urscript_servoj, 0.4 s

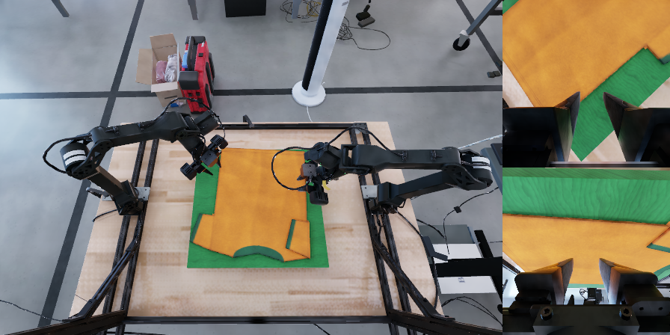R joints -13 70 46 -33 -8 -12, 48 -156 135, -1 55 -83, -100 -2 0, 36. L joints 30 92 68 -53 23 73, 110 147 134, -23 -38 -90, -72 69 -11, 35. Camera -259 9 931, 42 1 -91, 0 -100 -1
servoj([-0.2346, 1.2280, 0.8064, -0.5818, -0.1371, -0.2139]) # right
rq_move(140) # right
servoj([0.5304, 1.5977, 1.1812, -0.9294, 0.3989, 1.2786]) # left
rq_move(143) # left

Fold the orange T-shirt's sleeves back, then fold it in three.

servoj([-0.1345, 1.2283, 0.8161, -0.5897, -0.0848, -0.1413]) # right
rq_move(139) # right
servoj([0.4839, 1.5832, 1.1773, -0.9659, 0.3760, 1.3340]) # left
rq_move(139) # left
